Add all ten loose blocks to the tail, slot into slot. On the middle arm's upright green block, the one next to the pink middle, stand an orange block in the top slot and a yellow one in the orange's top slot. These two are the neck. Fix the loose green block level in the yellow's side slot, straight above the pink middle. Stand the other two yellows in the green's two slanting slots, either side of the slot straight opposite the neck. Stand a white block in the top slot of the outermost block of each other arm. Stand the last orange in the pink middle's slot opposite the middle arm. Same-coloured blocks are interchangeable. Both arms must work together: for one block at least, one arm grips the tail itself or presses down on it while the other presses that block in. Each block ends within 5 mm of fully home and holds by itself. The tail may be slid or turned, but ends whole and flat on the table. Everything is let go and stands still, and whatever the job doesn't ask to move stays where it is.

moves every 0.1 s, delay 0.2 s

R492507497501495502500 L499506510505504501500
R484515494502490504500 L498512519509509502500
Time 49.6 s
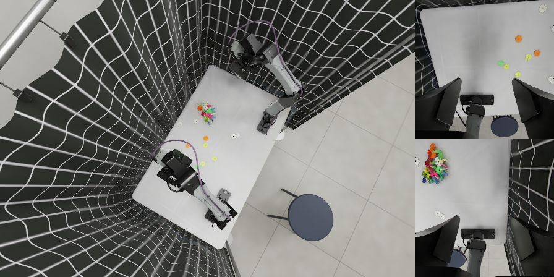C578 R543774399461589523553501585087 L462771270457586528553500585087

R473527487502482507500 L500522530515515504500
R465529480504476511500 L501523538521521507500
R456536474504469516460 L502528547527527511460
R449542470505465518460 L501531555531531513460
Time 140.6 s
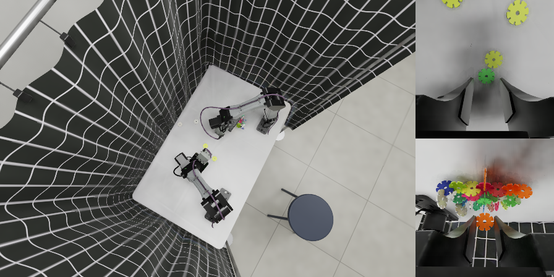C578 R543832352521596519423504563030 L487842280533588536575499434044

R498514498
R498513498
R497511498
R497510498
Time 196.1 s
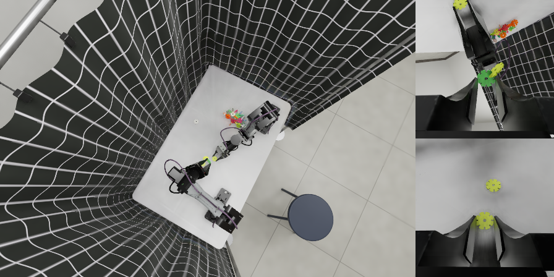C578 R510843289423528442440500580030 L500805283542568560445466577030

R500436504498507515490 L516495518490490463490
R511432510501510519490 L517494517488490461490
R525428517505517524490 L517494515488490464490
R532425522509523527490 L516495513487491466490
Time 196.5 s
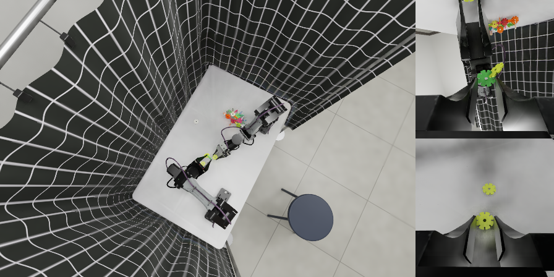C578 R513834291420527447444496583030 L502805288556558559431492572030

R526425515510529529490 L515495510488493471490
R517428510510534528490 L514497508489494474490
R499444498509535523490 L512497505491496479490
R483448484505534520490 L512497502493497483490
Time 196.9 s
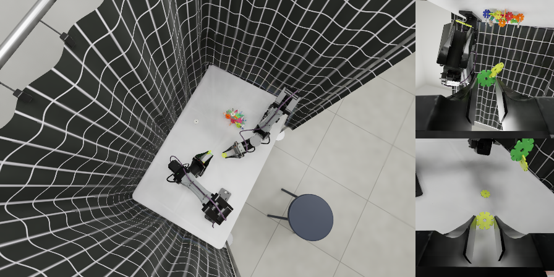C578 R526820292408515463460472587030 L504804293564549559427516566030

R471452483499528516490 L510498500495498487490
R468453487495521513490 L510498499496499489490
R472454498491514511490 L510499498497500491490
R476457502489508509490 L510500498497500492490
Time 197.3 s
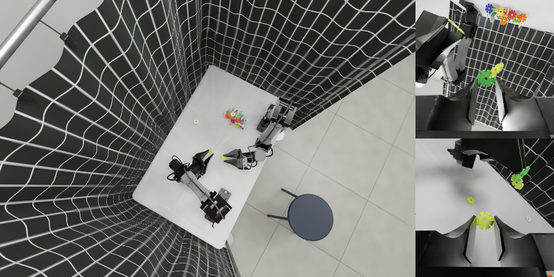C578 R521815285401507489487454588030 L505804294567546559427525564030

R483463504489505508490 L509500497497500493490
R489466500489502508490 L507499498497500494490
R492467495489501508490 L504498498498500496490
R493467495489500508490 L503499498499500497490
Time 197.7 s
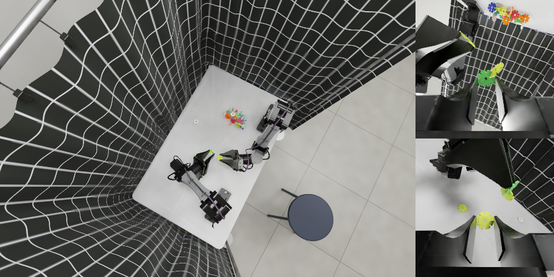C578 R517813287400505496494453588030 L506804294568543559428529563030

R493467495488501508490 L502500498
R493467494488501508490
R494469495488500507490
R496475497490500506490
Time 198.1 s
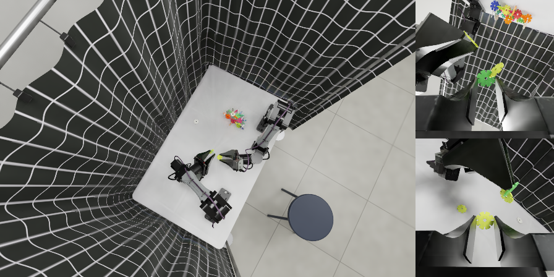C578 R516811286400503496495454589030 L507804293570542558429531563030

R498482500493500504490
R499486499494500503490
R500490499496499502490
R500496499
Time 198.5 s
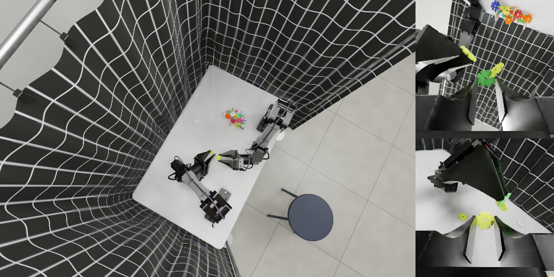C578 R515806286400499497497460592030 L507804293570542558429532563030

hold
R500502499
R500503499
R500503500
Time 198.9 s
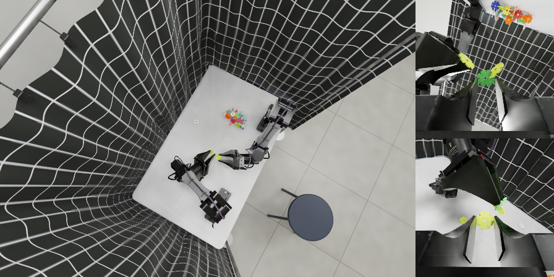C578 R515804286400498497498463593030 L507804293570542558429531563030

R500502500
R500503500
R500502500
R500502500
R500502499
R501502499
R501502499
R501502499
R501502499
R498500501500501499490
R495498503498501499490
R494497503
R495495502
R497496500
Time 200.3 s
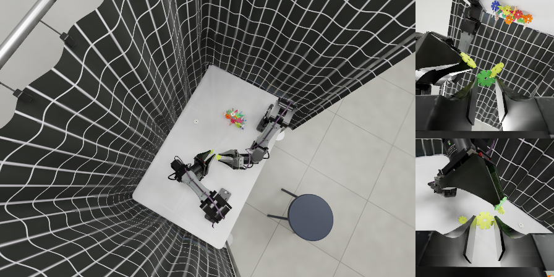C578 R514804287400498498498462593030 L507804293570542558429531563030

R498496498
R498496499
R498496499
R498496499
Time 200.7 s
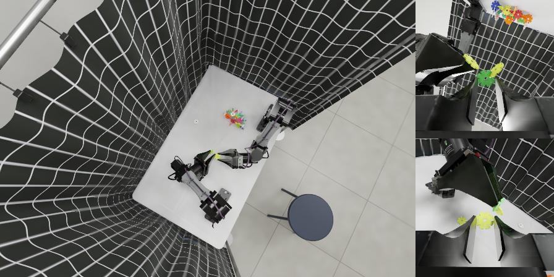C578 R514804287400499497498463593030 L507804293570542558429531563030

R499496499
R499497499
hold
hold
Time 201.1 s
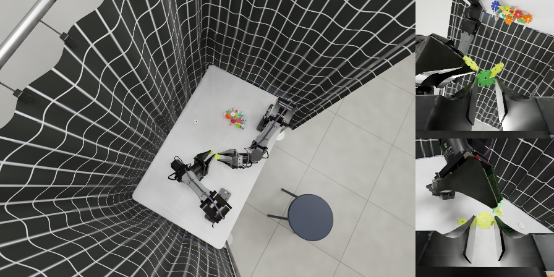C578 R513803287400498498498464593030 L507804293570542558429531563030

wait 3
R500500501
R499499502
R498499502
R498498502
R498499502
hold
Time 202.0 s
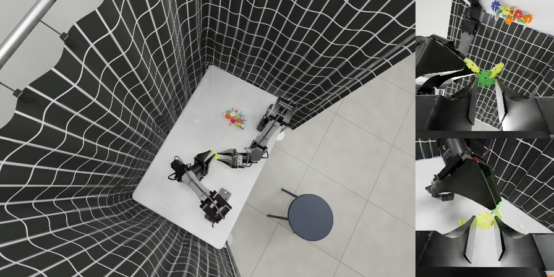C578 R513803288400498498499464593030 L507804293570542558429531563030

hold
hold
hold
R500500500
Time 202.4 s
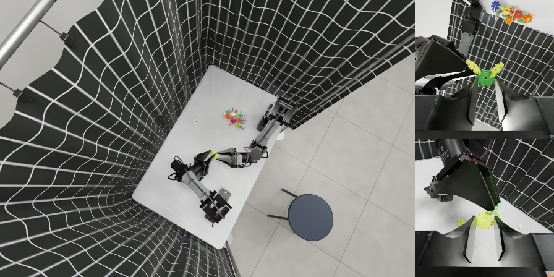C578 R512802288400498498498464593030 L507804293570542558429531563030

R501499500
R499499500
R498499501
R498500501
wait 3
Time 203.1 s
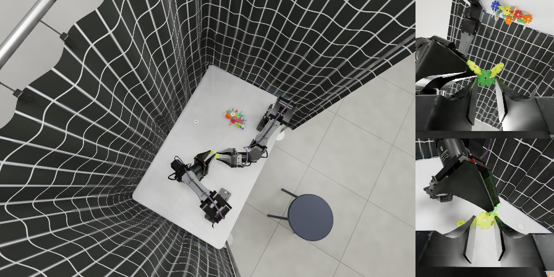C578 R512802288400499498498464593030 L507804293570542558429531563030

R499499500
R499499501
R498498502 L501500500
R498497502 L501501500499501500490
R496493508499504502490 L504505496496502500490
R494489514497507503490 L507510492493503501490
R493480513493507505490 L508516490491504503490
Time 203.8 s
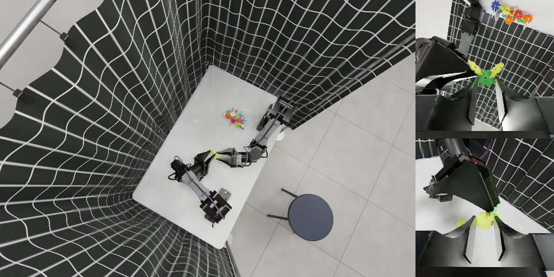C578 R512802288400499497498463593030 L507804293570542558429532563030

R493470511490506508490 L508522487488505504490
R493462510487506510490 L507527486486506506490
R493455508484505512490 L506531485485506508490
R493454509484505512490 L507531484485506508490
R493454510484506512490 L507531483485506507490
R493453513483507512490 L509533481483507507490
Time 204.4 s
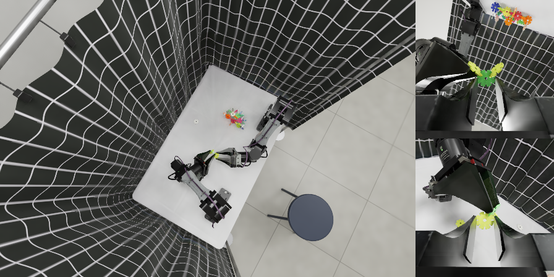C578 R511802288400499497498464593030 L507804293570543558429532563030

R492450516483509513490 L511534479482508507490
R491456524485513511490 L515531477482509505490
R489463532488516509490 L519528474481510503490
R489467536490518508490 L521526474481510502490
R488471540491520507490 L524524473481510501490
R488470540491520507490 L523524473481510501490
R488470540491520507490 L523524473481510501490
R491476530493515506490 L518518480486508500490
R493481522495511504490 L513513486489505500490
R494485517496508504490 L510509490492504500490
R494486515496508503490 L509508491493503500490
R496489511497506503490 L507505493495503500490
R497491508497504502490 L505504495496502500490
R498493506498503502490 L504503496497502500490
R498495504499502501490 L503501497498501500490
R499496501499501501490 L502500498
R500498499499500501490 L501499500500500500490
R501500498500499500490 L500497501
R501500497 L500497501
R501500497 L500497501
R501500497 L500497501
R501500497 L500497501
R501500497 L500497501
R501500497 L500497501
R501500498 L500497501
L500497501
L500497501
L500497501
L500497501
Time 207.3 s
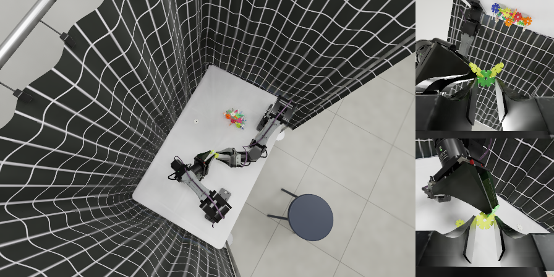C578 R511802289400499497498464593030 L507804293570543557429532563030

L500498501
L500498501
L500498501
L500498501
L500498501
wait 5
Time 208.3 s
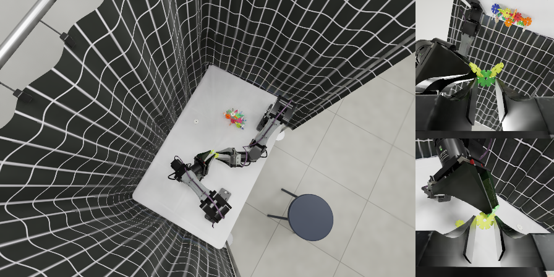C578 R511802289400499498498464593030 L507804293570543557429532563030

hold
R500499502500501501490 L499501500
R500497504499502501490 L499504498500500502490
R500497504499502501515 L499504498
R500497504499502501515 L499504499
R500497504499502501514 L499504499
R500497504 L499504499
R500497504 L498504498
R500497504 L498504498
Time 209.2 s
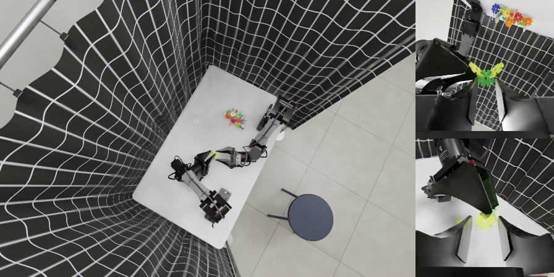C578 R511802289400499498498464593044 L507804293570543557429532563030

R500498503 L499504499
R504499504 L499504499
R509499504 L499504499
R517500504 L499504498
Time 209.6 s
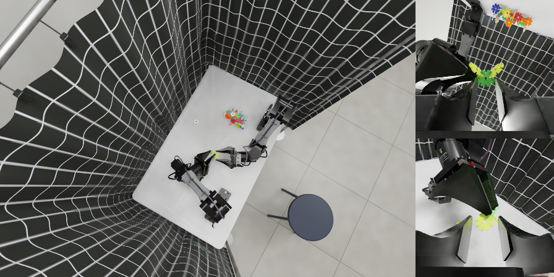C578 R511801289400498498498465594044 L507804293570543557429532563030

R523502504 L500503498
R518504507 L499504495501503506490
R510506509503503499500 L497505492503505511490
R504505510503503499500 L493505488506508519490
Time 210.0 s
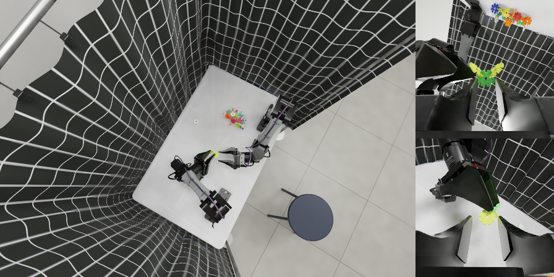C578 R516800287400497496497467594044 L507805293570544557429531563030

R503506509503502499500 L489503486508510524490
R503506508503502499500 L484501483510513531490
R502506508503501499500 L482500481511516536490
R509507505501501498500 L481500479510517539490
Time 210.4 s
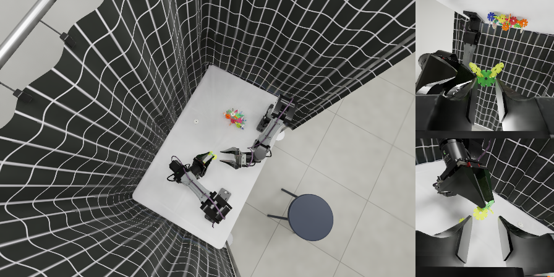C578 R517800288400497498499466594044 L504806290563553556429511570030

R515508502499500497500 L481501478508518540490
R503520496495500494500 L480501477506519540490
R487534493493499491500 L478502477505519540490
R468551491491501486500 L476502476504519541490
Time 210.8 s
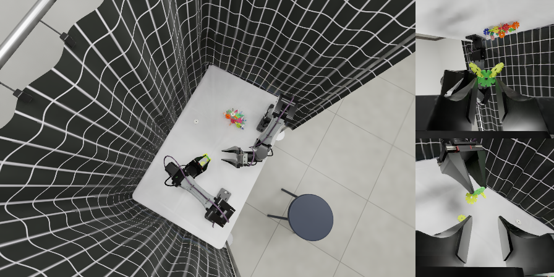C578 R520801288400498497498468595044 L498806285547569555443476578030

R456563487489502482500 L475502476502519542490
R451567482486502479500 L473501477501519543490
R452568481484503477500 L470501479500519544490
R457564483484504478500 L466500480499518545490
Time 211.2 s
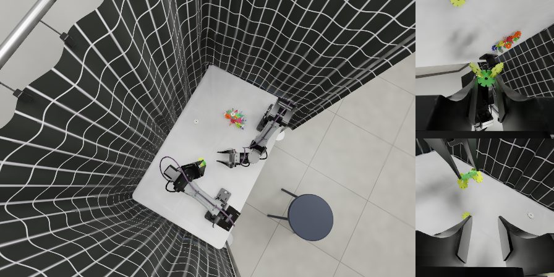C578 R509814287400509503501479598044 L493806278527581552470456585030

R463561485485505479500 L463499481497518546490
R473556490489505482500 L463499483496515543490
R480552492491504485500 L465499484495513540490
R488545497495503488500 L469500487494511534490
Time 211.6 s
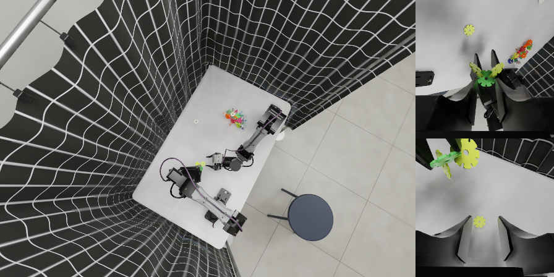C578 R495827283403525505504495600044 L487805272502587549502451587030

R493539499498502491500 L473502489494509529490
R496529500500501493500 L478503493494507522490
R496521500500501495500 L481502495495505518490
R496516500500501496500 L484501498497504513490
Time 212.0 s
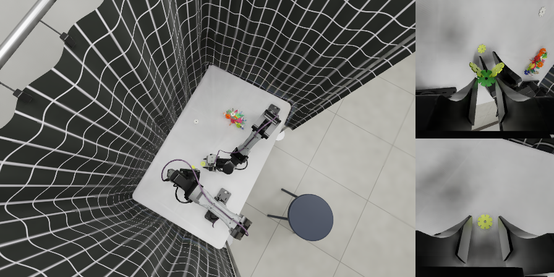C578 R493836282405532506506499600044 L482805268484587546522458588030

R496515501500501496500 L486500500498503510490
R496515501501501496500 L487500502499502508490
R496515501501501496500 L488500502499501507490
R497514502501500496500 L488500503500501507490
